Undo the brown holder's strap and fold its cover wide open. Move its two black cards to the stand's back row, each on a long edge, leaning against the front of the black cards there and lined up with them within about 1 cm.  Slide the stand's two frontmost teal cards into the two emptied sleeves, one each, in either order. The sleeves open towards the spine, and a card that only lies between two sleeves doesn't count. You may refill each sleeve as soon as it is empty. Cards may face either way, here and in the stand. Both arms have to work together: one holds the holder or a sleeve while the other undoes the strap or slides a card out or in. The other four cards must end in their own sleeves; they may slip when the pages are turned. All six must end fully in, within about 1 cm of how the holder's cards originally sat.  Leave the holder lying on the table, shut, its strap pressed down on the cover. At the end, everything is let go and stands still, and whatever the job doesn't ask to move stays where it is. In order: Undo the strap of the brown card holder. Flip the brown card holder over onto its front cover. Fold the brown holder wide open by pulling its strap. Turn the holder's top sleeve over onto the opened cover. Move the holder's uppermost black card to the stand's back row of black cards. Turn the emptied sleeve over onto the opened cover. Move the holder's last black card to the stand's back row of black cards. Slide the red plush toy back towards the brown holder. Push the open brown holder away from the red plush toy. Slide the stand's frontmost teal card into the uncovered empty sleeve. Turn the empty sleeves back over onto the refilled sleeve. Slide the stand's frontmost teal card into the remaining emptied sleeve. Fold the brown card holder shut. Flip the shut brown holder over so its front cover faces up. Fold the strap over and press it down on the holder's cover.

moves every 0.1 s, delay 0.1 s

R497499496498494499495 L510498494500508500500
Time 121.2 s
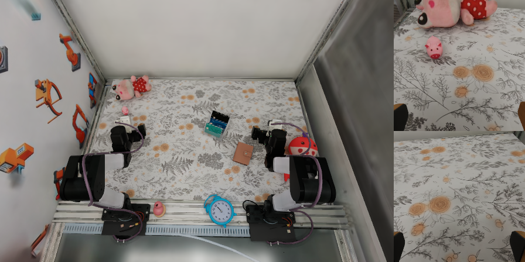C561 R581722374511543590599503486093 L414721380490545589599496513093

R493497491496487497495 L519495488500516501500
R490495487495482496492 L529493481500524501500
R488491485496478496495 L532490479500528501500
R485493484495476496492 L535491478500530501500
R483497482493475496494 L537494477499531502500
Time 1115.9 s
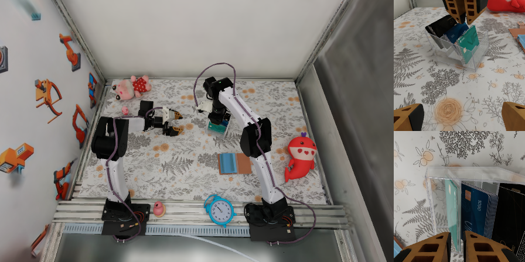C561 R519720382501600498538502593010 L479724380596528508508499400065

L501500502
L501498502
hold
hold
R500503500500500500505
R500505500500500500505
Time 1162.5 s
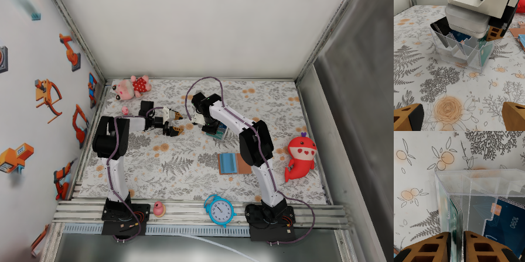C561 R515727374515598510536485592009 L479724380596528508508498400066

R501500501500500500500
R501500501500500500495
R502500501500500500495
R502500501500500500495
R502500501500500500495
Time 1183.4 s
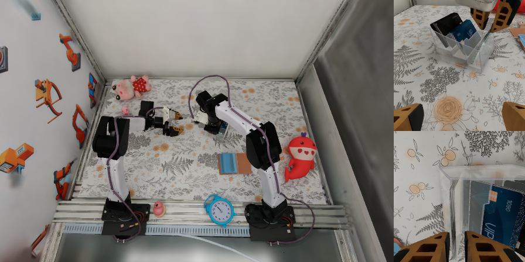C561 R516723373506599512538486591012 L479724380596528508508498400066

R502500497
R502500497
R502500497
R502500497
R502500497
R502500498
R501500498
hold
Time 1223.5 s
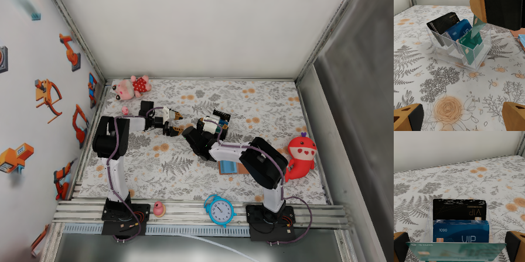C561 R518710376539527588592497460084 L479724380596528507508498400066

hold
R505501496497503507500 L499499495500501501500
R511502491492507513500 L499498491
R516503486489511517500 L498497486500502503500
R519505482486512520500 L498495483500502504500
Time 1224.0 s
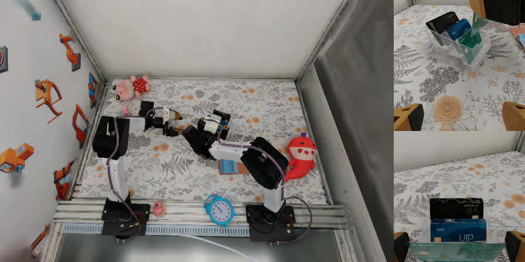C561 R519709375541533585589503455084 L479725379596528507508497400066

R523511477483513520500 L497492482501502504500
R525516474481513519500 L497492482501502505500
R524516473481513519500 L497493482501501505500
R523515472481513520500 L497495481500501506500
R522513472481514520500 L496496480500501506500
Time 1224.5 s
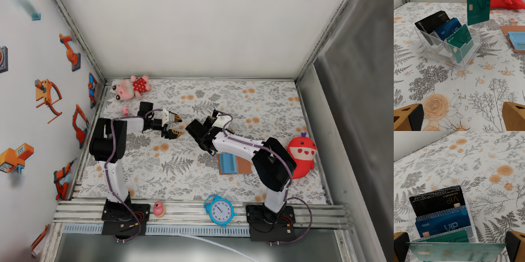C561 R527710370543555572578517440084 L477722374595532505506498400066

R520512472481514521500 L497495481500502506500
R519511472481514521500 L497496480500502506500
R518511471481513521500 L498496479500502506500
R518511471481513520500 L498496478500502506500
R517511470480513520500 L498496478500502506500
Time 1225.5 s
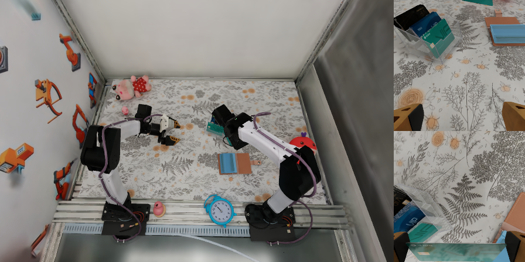C561 R542711358522590539541528413084 L476719363591541502503498400066

R514517462477512520500 L497497478499503506500
R513516462477511521500 L497497477499502506500
R511515461477511521500 L497497476499502506500
R510513461477511522500 L498497477499502506500
R508512461477511523500 L497497478499503506500
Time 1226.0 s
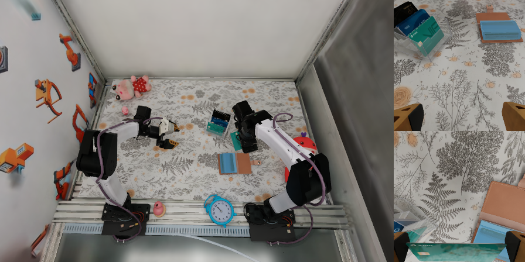C561 R550712352504598521519520404084 L475718357589545500501499400066

R507512460477510523500 L497498478499503506500
R505511460477510523500 L497498477499503506500
R499513464481505518500 L511503475499502505500
R494515467485501513500 L525507475499501504500
R491517470489498509500 L536511478
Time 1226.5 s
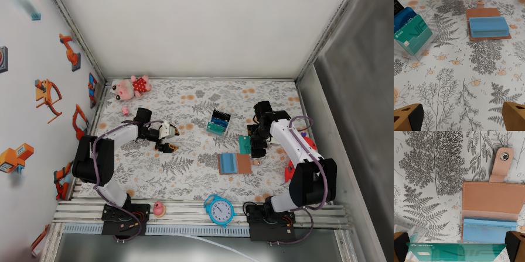C561 R556715345487599508503508400084 L477718348587550495496497400066

R491512475491498507500 L526506492
R493512480493499506500 L526503500503496500500
R494513484494499506500 L530502500504496500500
R496516482494500505500 L537505496503496500500
R495513485495500505500 L529502497503497500500
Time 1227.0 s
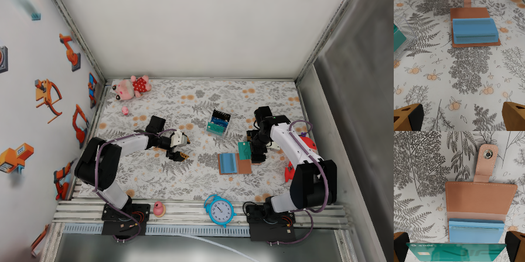C561 R556720340485599504504504400084 L491722341585551492494496400066

R495512485496500505500 L528504500503495499500
R495512486496499505500 L530507500502494500500
R495515484495499505500 L534511497502494500500
R495513485495499505500 L529510497501496500500
R494512486495500505500 L523509502501495500500
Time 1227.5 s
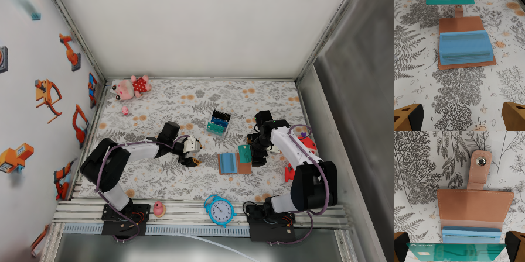C561 R557723338485599504504504400084 L503724335586551492492496400066

R494510487495500505500 L520507504502494500500
R494509487495500505500 L519507504502495500500
R494509486495500505500 L519505502502496500500
R494509486495500505500 L515505504502496500500
R494508486495499505500 L513503506503496499500
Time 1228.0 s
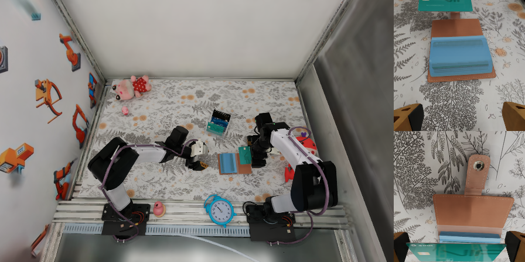C561 R557725338485599504503505400084 L509727333585552493495495400066

R494507487495499505500 L513501506503496499500
R494507487495499505500 L513501506503496499500
R494507486495500505500 L513501506503497499500
R494508486494500505500 L512500507503497499500
R493507486494500505500 L510499508503497499500
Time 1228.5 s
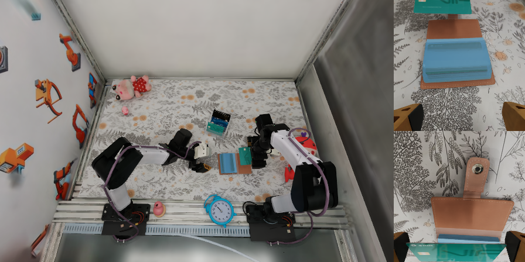C561 R557726337485599505504506400084 L512729332585552493495494400066

R493506487494500505500 L509496510504497498500
R493506486494500505500 L508495511504497498500
R493506486494500505500 L507495511504497498500
R493506486494500505500 L507496510504497498500
R493505486494500505500 L507496510504497498500
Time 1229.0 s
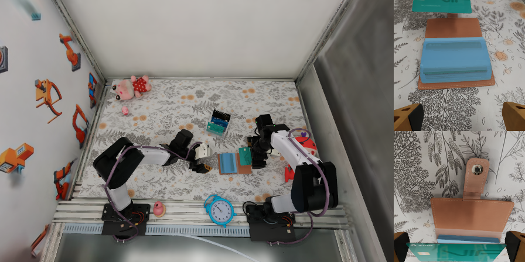C561 R557726337485599505504506400084 L513729332585553494496494400066

R493505487494500505500 L507496510504498498500
R493505487494500505500 L506496509504498498500
R493505487494500505500 L506496509504498498500
R493505486494500505500 L506496509504498498500
R493505487494500505500 L506496509504498499500
R494505488495500504500 L506496509504498499500
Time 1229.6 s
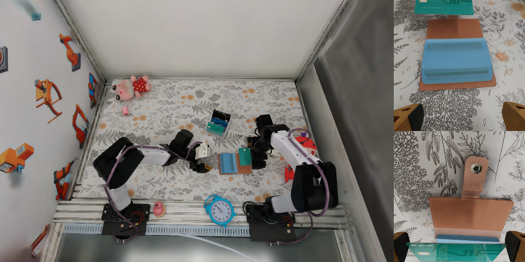C561 R557727337483598504504505400084 L513729332585552494496495400066

R495504489495500503500 L506496509504498499500
R495504489495500503500 L506496509504498498500
R495503490495500503500 L506496509504498498500
R496503490495500503500 L506496508503498498500
R496503490495500503500 L505497507503498499500
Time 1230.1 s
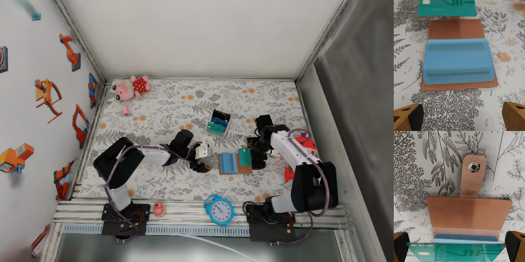C561 R557727337483598504504505400084 L513729333585552495497496400066

R496503490495500503500 L505497507503499499500
R496503490495500503500 L505497507503499499500
R496503490495500503500 L505496507502499499500
R496504490496500502500 L504497506
R498504491496500501500 L504498505
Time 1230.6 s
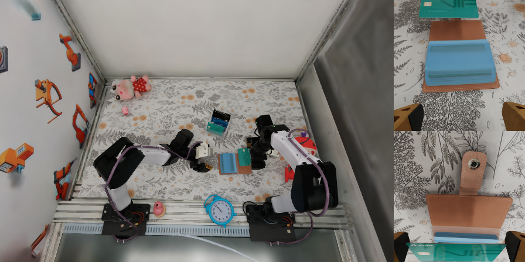C561 R556727336481598503504504400084 L514728333585552495497496400066

R499503492496500501500 L503499505
R499501495 L503499505
R499501495 L503499505
R500501495 L503499505
R500501495 L503499505
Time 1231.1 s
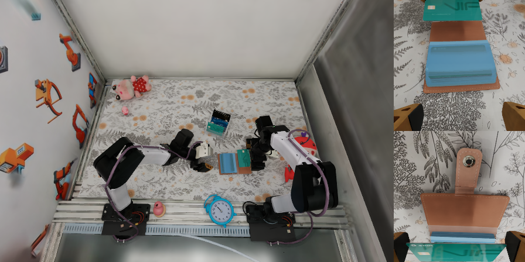C561 R555727335480598502504503400084 L514728333585552495497496400066

R500501495 L503499504
R500501495 L502498503
R500501495 L502498502
R500501496 L502498502
R500501497 L502498502
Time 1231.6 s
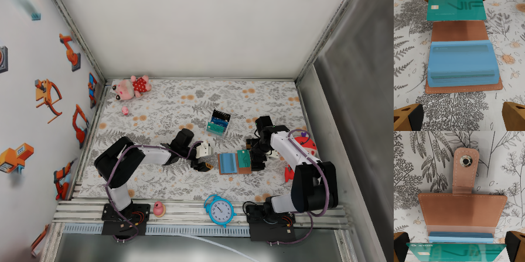C561 R555727335480598501504502400084 L514728334585552496497497400066

L502498502
L502498502
L501498501
L501498501
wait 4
R501504500 L507500498502498499500
R501507499 L513502496502497499500
R502510499501500500500 L517505494502496499500
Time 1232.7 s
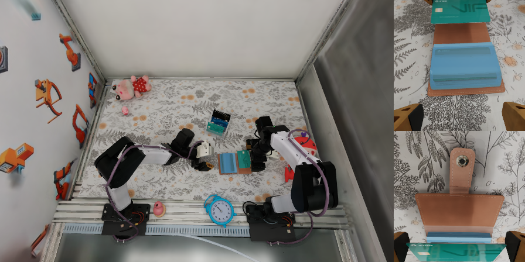C561 R556727334480598500504501400084 L516727333586551498498499400066

R503512500 L516507495502495500500
R501510504 L515508500501495500500
R499507508504500501500 L513507503501496500500
R498505508504500501500 L509505505501496500500
R498505507503500501500 L509501505
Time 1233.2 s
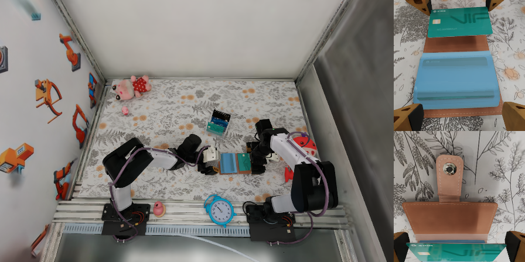C561 R556730332480598499503499400084 L522731331585552501501500400066

R498505507 L509499505
R498506507 L510501504
R498506506 L509502503
R497506506 L506503502
R497505506 L505503502
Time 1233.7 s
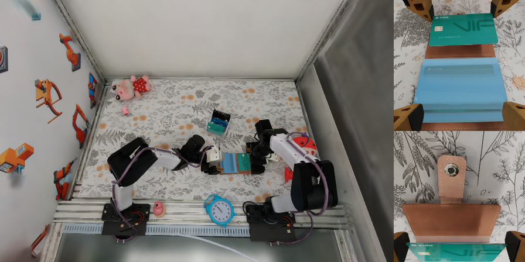C561 R556731332480598499503500400084 L526732332586552502502501400066

R496505506 L504503502
R496505505 L504503502
R496505505 L503502502
R497504505 L503500502
R497503505 L502500502
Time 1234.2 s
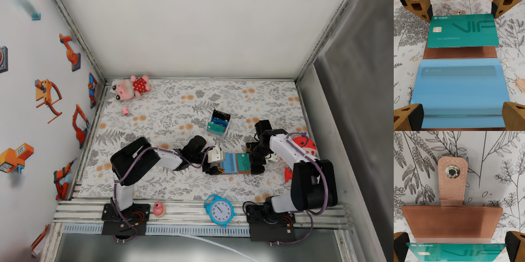C561 R556732332479598499503500400084 L527733332585552502502500400066

R497503505 L501500502
R497503505
R497503505
R497503505
R497503505
R497502504
R497501503
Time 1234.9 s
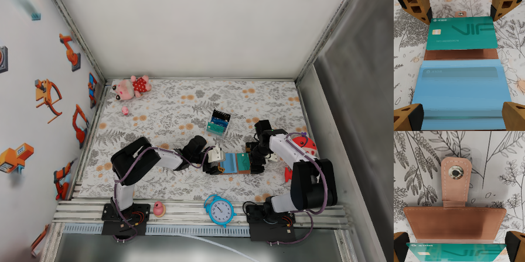C561 R556733333479598500503501400084 L527733332586552503503501400066

R498501501
hold
hold
hold
hold
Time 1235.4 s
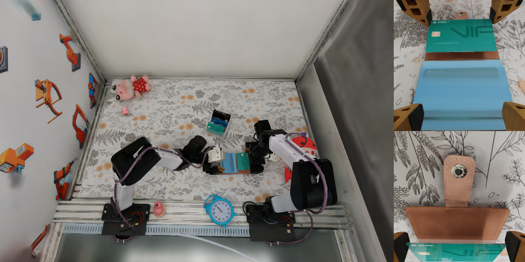C561 R555733334479598501503502400084 L527733332586551503503501400066

L500501500
hold
L500502500
L501502500
L501502500
L501502500
L501503500
L500504499
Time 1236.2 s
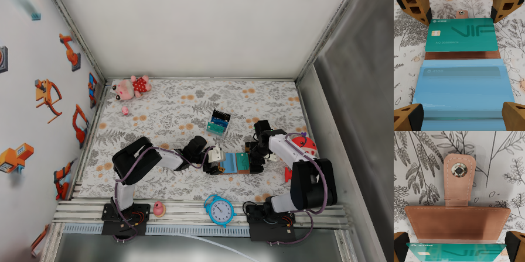C561 R555733334479598501503502400084 L527733333586551503503501400066

L500504499
L499504498
L499504498
L499504498
L499504498
L499504498
L499504498
L499504498
L499504498
L499504498
L499504498
L499504498
L499503498
R498501500 L499502499
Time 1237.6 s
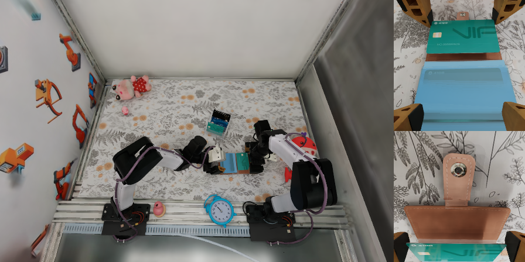C561 R555733334479598501503502400084 L528733333586550504503502400066

R496502500 L500501500500500500500
R496503500
R497503501
R498503501
R497502501
R498502501
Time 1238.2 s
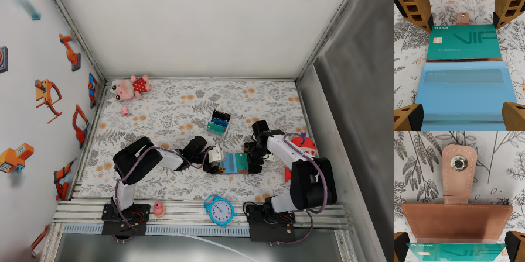C561 R553734334479598501503502400084 L528733333587550504503502400066

hold
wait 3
R500501500
R499501499
R498501499
R497501499
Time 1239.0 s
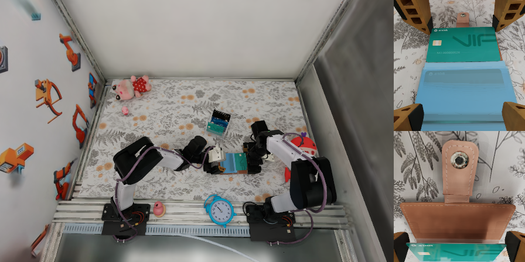C561 R553734333479598501503502400084 L528733333587550504503502400066

R497501500
R497501500
hold
hold
hold
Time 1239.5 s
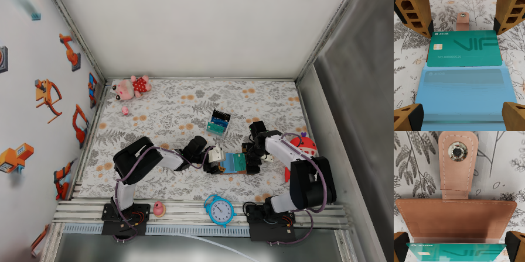C561 R552735333479598501503502400084 L528733333587550504503502400066

hold
R500501500
hold
R500501500
R499501501
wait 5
R499501501
hold
R498500501
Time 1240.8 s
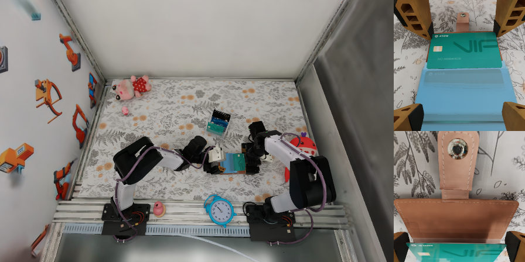C561 R551735333479598501503501400084 L528733333587550504503502400066

hold
R499500500
hold
hold
hold
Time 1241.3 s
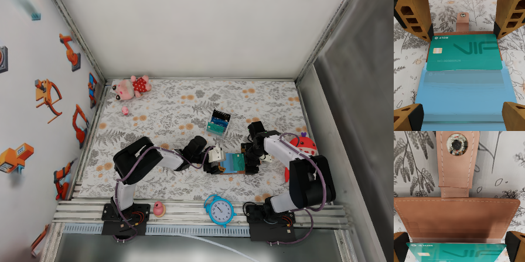C561 R551735333479598501503501400084 L528733333587550504503502400066

hold
R499499501
hold
R498499501
R498499501
R497499501
R497499501
R498499501
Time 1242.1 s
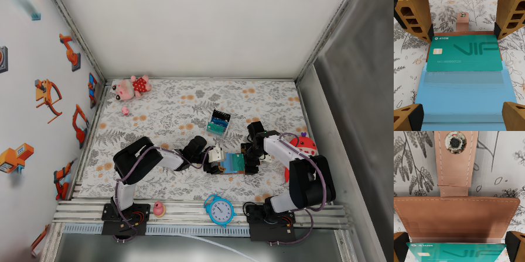C561 R550735333479598501502501400084 L528733333587550504503502400066

R498499501
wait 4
R499499501
R498499501
R498499501
R497500501
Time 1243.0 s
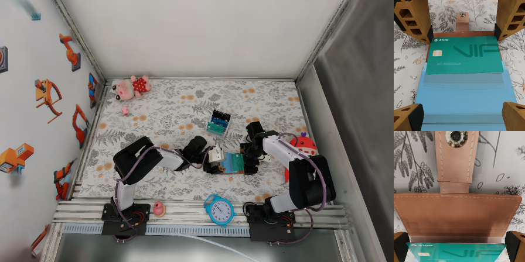C561 R549735333479598501503502400084 L528733333587550504503502400066

R497499501
R497499501
R497499502
R496499502
R497499502
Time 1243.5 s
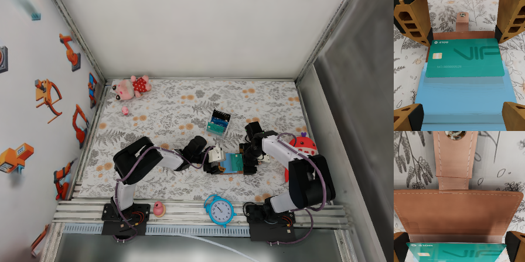C561 R548736333479598501503501400084 L528733333587550504503502400066

R498499502
R498498502
R499499502
R499498502
R499498502
R499498502
R498498502
R498498502
R499499502
R499498502
R499498502
R499498502
R498498502
R497498503
R497497503
R496497503
R496496503
R495496503
